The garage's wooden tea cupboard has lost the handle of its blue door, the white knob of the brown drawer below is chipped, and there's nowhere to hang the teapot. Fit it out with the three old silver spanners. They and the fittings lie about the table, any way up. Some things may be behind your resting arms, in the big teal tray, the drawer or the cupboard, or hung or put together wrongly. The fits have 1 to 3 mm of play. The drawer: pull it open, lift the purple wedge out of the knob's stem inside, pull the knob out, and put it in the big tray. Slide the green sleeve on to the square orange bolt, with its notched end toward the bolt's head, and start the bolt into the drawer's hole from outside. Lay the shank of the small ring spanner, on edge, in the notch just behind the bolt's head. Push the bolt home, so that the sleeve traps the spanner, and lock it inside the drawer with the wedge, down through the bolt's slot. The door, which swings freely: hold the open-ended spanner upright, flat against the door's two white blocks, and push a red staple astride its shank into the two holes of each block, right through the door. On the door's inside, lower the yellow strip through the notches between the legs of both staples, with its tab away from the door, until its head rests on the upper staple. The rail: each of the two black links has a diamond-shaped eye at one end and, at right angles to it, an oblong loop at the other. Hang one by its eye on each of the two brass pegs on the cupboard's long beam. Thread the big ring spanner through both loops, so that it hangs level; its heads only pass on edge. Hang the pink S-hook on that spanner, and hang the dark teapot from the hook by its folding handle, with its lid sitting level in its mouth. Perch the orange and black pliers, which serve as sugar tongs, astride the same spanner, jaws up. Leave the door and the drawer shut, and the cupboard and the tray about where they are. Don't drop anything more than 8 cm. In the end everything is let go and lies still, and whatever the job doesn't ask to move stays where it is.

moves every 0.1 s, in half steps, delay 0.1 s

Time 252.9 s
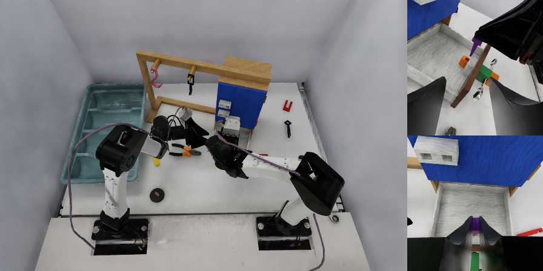C558 R528703376524528593597491478008 L506708376599499514512460409059

hold
R500506502
R502512502500500498492
R504514502
R502510502
R504506502
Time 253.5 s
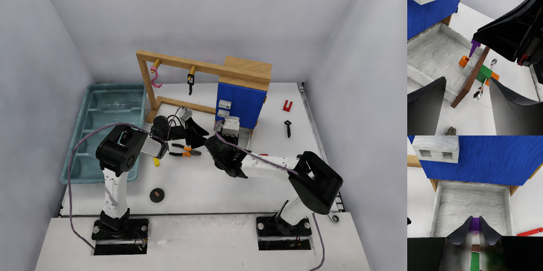C558 R528704376524528593597490478008 L506708376599499514512460409059

R504504500
R504504500
R504506498
R504506498
